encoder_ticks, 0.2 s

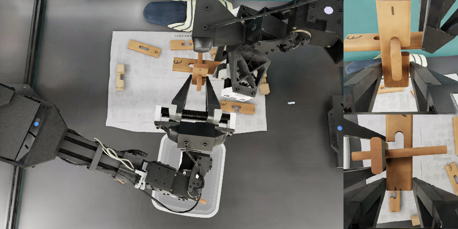R joints -12 -5 8 3 63 -7, 78 -56 246, 5 41 -91, 100 -9 1, 27. L joints -18 36 -9 82 101 -118, 54 -21 213, 100 -8 -3, -8 -100 0, 27. Camera -141 14 790, 22 3 -98, 3 -100 -2
1912,1990,2140,2077,2765,1968,27,1839,2458,1941,2979,3197,710,27

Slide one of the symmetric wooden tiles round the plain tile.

1912,1990,2140,2076,2765,1968,0,1852,2458,1939,2983,3194,714,0
